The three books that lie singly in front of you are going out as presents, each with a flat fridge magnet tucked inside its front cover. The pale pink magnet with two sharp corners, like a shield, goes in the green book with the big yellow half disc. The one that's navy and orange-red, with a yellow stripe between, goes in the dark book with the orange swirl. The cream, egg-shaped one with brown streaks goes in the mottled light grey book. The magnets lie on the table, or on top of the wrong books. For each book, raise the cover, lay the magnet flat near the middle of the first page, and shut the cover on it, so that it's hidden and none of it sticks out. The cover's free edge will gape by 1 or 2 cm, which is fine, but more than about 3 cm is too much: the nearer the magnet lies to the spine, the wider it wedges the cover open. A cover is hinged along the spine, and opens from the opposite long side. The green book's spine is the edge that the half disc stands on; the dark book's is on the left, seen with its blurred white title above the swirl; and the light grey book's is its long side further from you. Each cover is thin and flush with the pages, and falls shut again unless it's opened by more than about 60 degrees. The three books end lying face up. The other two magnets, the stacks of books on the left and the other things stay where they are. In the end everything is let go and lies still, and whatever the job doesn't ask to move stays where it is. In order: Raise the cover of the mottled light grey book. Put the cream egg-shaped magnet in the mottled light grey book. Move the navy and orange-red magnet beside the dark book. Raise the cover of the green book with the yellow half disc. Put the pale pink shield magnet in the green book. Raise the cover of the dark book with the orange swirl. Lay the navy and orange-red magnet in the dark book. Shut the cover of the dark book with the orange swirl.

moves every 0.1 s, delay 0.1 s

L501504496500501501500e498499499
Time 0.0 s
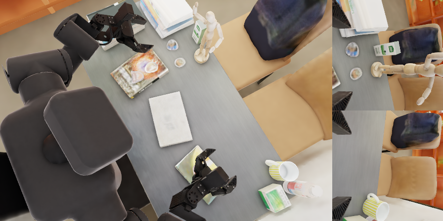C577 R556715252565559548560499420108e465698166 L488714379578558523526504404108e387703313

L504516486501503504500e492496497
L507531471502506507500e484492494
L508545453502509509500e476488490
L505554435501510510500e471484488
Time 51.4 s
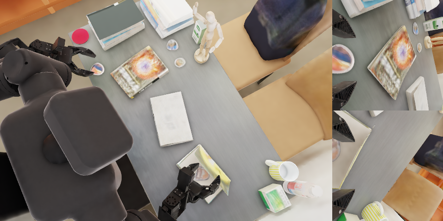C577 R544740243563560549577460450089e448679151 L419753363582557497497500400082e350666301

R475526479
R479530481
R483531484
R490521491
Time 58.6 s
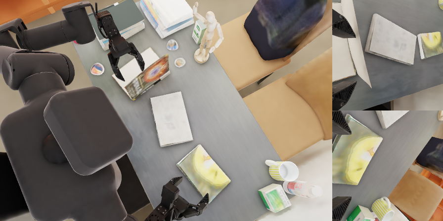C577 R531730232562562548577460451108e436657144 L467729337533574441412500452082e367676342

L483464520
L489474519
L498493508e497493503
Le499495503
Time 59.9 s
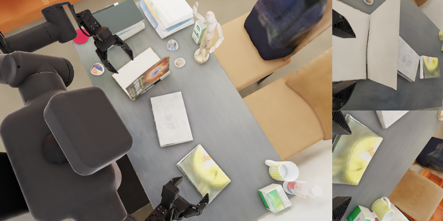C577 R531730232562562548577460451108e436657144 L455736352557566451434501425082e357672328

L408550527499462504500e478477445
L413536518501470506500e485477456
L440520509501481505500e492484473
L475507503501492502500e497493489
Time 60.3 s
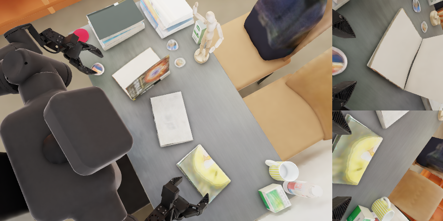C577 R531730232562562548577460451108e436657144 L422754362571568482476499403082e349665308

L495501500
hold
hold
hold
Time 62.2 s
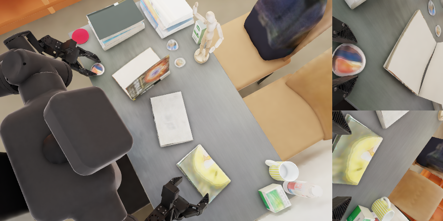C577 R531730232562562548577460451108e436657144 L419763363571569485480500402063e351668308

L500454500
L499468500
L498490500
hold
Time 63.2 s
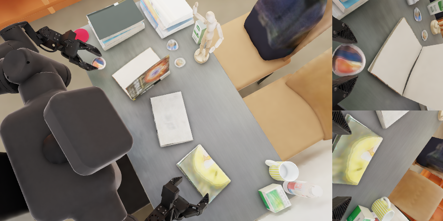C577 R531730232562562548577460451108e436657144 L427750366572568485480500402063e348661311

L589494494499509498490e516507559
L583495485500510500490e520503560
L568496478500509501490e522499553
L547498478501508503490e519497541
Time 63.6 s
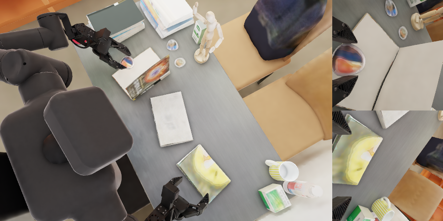C577 R531730232562562548577460451108e436657144 L457748365571567479471500404063e353663331

L526499484501506503490e513497525
L511499492e506499511
L503500497
hold
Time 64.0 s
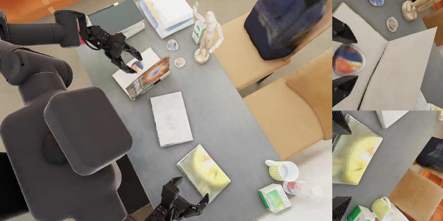C577 R531730232562562548577460451108e436657144 L469748359567569474464500407063e359662343

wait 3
L501515499
L501528499
L499530499
L500519500
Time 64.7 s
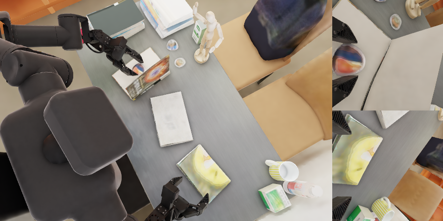C577 R531730232562562548577460451108e436657144 L470754358567569474464500407063e360664344

L501512500
L501506500500500500515
L500502500500500500515
L500501501500500500512
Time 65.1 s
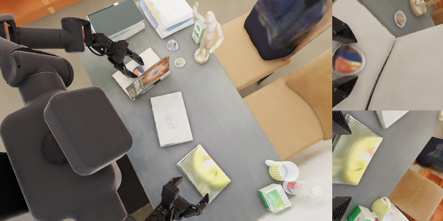C577 R531730232562562548577460451108e436657144 L470759358567569474464499407065e362667345

L499501501500500500505
hold
hold
hold
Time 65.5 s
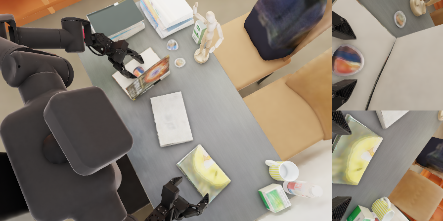C577 R531730232562562548577460451108e436657144 L470759358567569474464499407077e362666345

hold
L498483502
L497465504
L500473503
L500492501
hold
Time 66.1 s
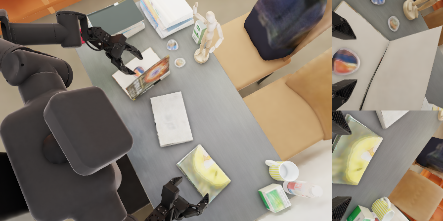C577 R531730232562562548577460451108e436657144 L470751359567569474464500407077e359662344

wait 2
L495482489495497504508
L491465477490495509508
L492456473489496510509
L491456475489496510505
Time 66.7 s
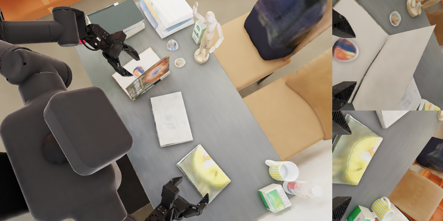C577 R531730232562562548577460451108e436657144 L467742353562572469470486406083e357659342

L491456476489495510506
L491456476490495510505
L506469477496498505500
L520483479
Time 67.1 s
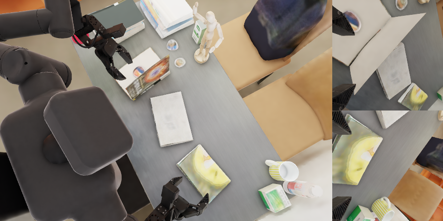C577 R531730232562562548577460451108e436657144 L463726341553575461480466408090e356656342

L521495478
L519503479
L514514483
L510521486
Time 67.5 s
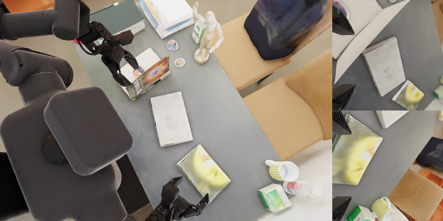C577 R531730232562562548577460451108e436657144 L470725333554575462480467408091e360661345

L496510503499500500478
L484496517499500500478
L480497528501499500476
L480503528501499501487
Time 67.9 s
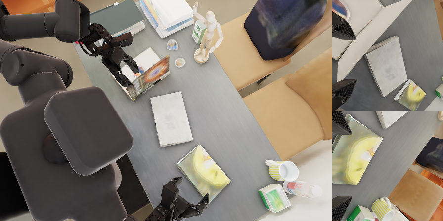C577 R531730232562562548577460451108e436657144 L469727334554574460479466408076e359660345

L479509526500499501493
L480512526
L479516525
L480517524
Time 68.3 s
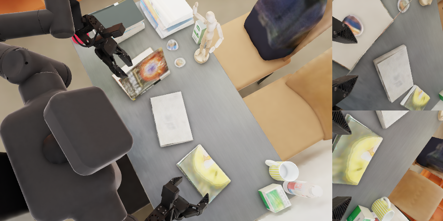C577 R531730232562562548577460451108e436657144 L460731346554575461479467408063e355655341

L483523519
L487529515
L488531512
L489530512
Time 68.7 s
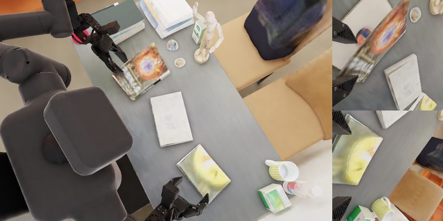C577 R531730232562562548577460451108e436657144 L454740354554575461479467408062e355655341

L489530512
L490530512
L494518507
L493509508
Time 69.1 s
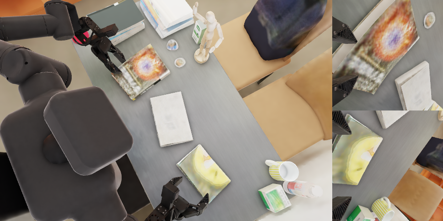C577 R531730232562562548577460451108e436657144 L450752358554575461480467408062e356657343

L491506513
L488488516
L489469516
L494476511
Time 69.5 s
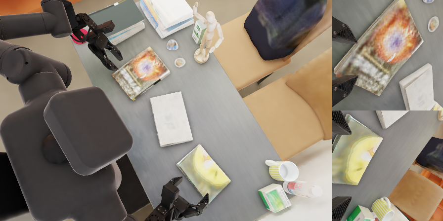C577 R531730232562562548577460451108e436657144 L446749363553575460479466408062e356656343

L498493504
hold
hold
hold
L500477500500500500522
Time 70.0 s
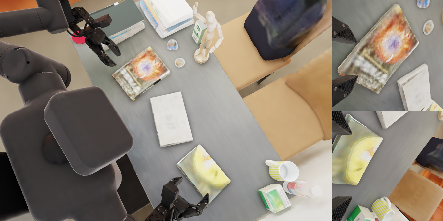C577 R531730232562562548577460451108e436657144 L445746365554575461480467408062e355653341

L500455500500500500522
L502445502501500499539
L501445502501500500529
L500468503502500500519
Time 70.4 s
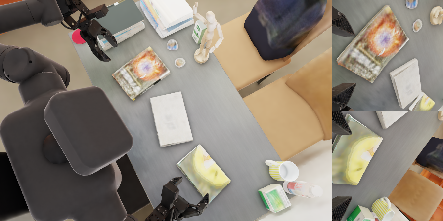C577 R531730232562562548577460451108e436657144 L445728364554575460480465408094e352650338

L501490503502500500508
hold
hold
hold
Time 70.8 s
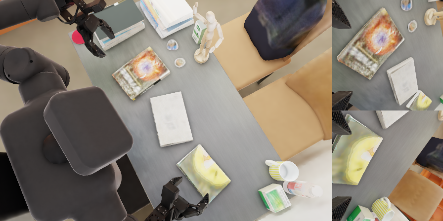C577 R531730232562562548577460451108e436657144 L445723365553575461480467408108e351648337

hold
hold
hold
hold
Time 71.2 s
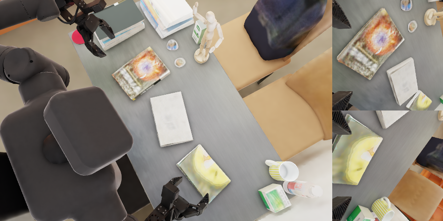C577 R531730232562562548577460451108e436657144 L445723365553575461480467408108e351648337

hold
hold
hold
hold
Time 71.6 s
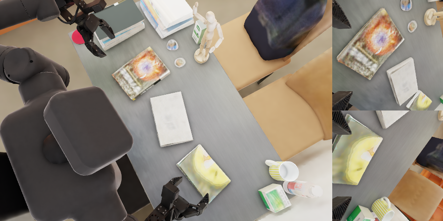C577 R531730232562562548577460451108e436657144 L445723365553575461480467408108e351648337

hold
hold
hold
hold
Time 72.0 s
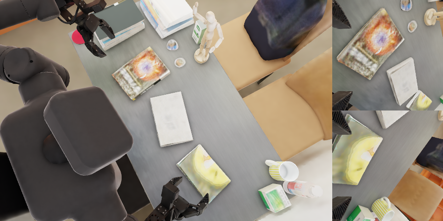C577 R531730232562562548577460451108e436657144 L445723365553575461480467408108e351648337

done
